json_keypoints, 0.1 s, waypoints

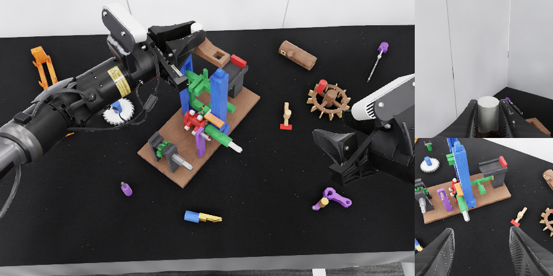R 224 -177 296, 67 41 -61, 51 -86 -2, 48. L 403 14 300, 58 -81 0, -81 -58 -1, 18. Camera 2 -3 704, 47 0 -88, -4 -100 -2
{"right": {"points": [142.8, -226.5, 369.0, 206.5, -147.8, 296.3, 241.0, -205.8, 295.0]}, "left": {"points": [332.9, 112.1, 300.2, 387.3, 3.5, 299.6, 418.1, 25.5, 299.8]}}

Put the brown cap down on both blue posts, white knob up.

{"right": {"points": [143.2, -225.9, 369.5, 206.7, -147.5, 296.2, 240.8, -206.1, 294.4]}, "left": {"points": [332.6, 109.1, 287.9, 392.6, 4.7, 288.8, 409.0, 16.0, 288.9]}}
